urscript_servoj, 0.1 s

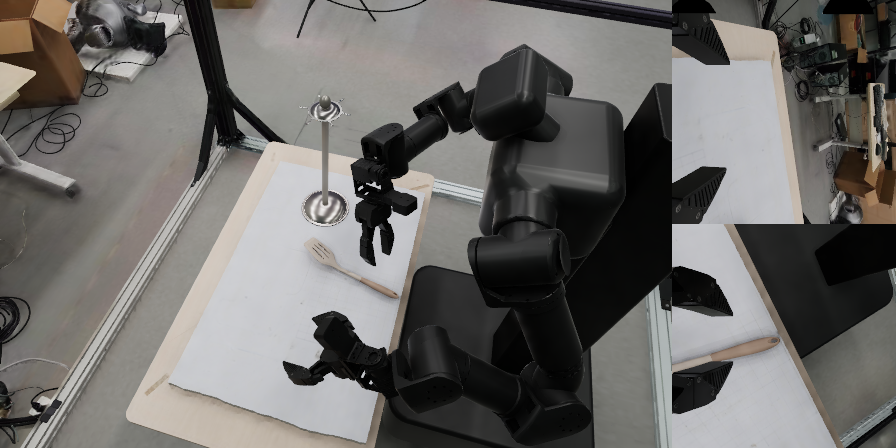R joints -29 -34 58 -113 27 2 90, 260 14 97, -24 29 -93, 48 86 15, 53. L joints 30 17 38 -149 14 63 -36, 371 352 215, 78 -19 -60, -24 -97 -1, 108. Camera 175 727 1202, 17 -57 -80, -96 -28 0
servoj([-0.5121, -0.5864, 1.0047, -1.9770, 0.4767, 0.0276, 1.5723]) # right
rq_move(129) # right
servoj([0.5216, 0.2896, 0.6625, -2.6051, 0.2448, 1.1062, -0.6358]) # left
rq_move(0) # left

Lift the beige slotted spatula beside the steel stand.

servoj([-0.5736, -0.5280, 1.0602, -1.8949, 0.4783, -0.0287, 1.5943]) # right
rq_move(133) # right
